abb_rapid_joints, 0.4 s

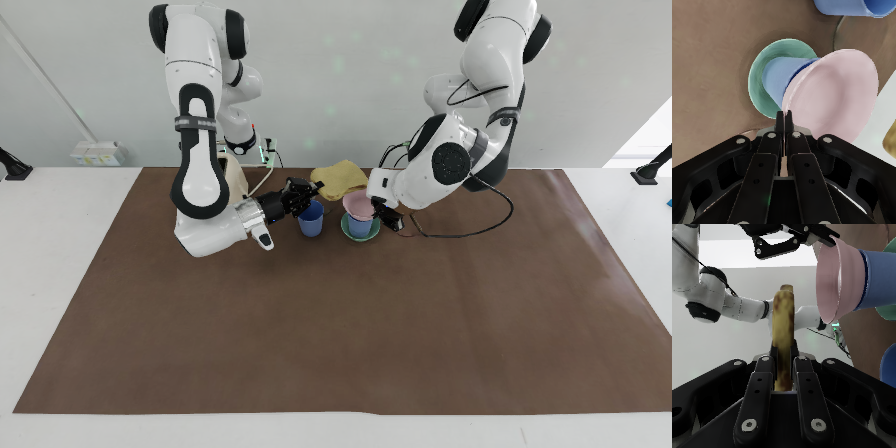R joints 20 25 -16 -106 75 69 -44, 455 -75 206, -53 85 -5, 0 -5 -100, 14. L joints -4 21 -29 -93 -12 99 31, 493 80 139, -38 -22 -90, -75 -49 44, 3. Camera 993 -39 788, -59 1 -81, 1 100 1
T_ROB_R: MoveAbsJ [20.1,24.6,-15.9,-105.9,75.1,68.8,-43.6], vmax, fine, tool0;
T_ROB_R: g_MoveTo 13.6;
T_ROB_L: MoveAbsJ [-4.5,20.9,-28.6,-93.5,-11.8,98.5,31.4], vmax, fine, tool0;
T_ROB_L: g_MoveTo 3.1;

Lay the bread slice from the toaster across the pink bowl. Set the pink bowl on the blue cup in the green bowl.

T_ROB_R: MoveAbsJ [19.4,34.6,-12.2,-96.8,78.7,67.2,-45.1], vmax, fine, tool0;
T_ROB_R: g_MoveTo 12.9;
T_ROB_L: MoveAbsJ [-4.4,20.6,-28.0,-94.6,-13.8,100.4,31.7], vmax, fine, tool0;
T_ROB_L: g_MoveTo 0.3;
